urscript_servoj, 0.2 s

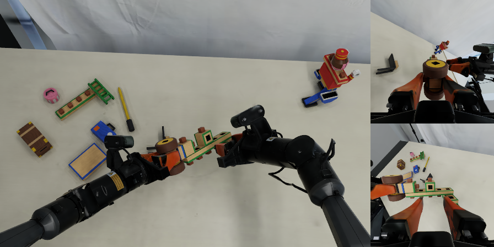R joints 2 88 -56 50 43 -54, 337 -126 205, 39 57 -72, 59 -76 -28, 50. L joints -39 85 -35 30 -26 -73, 303 13 201, 61 -70 -36, -32 -64 70, 42. Camera -17 -42 989, 46 2 -89, 4 -100 0
servoj([0.0412, 1.5394, -0.9781, 0.8762, 0.7445, -0.9341]) # right
rq_move(128) # right
servoj([-0.6883, 1.4777, -0.6145, 0.5201, -0.4591, -1.2733]) # left
rq_move(147) # left

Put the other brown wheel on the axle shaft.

servoj([0.0390, 1.5708, -0.9953, 0.9469, 0.7727, -0.9945]) # right
rq_move(130) # right
servoj([-0.6904, 1.4810, -0.6052, 0.5720, -0.5092, -1.2843]) # left
rq_move(255) # left
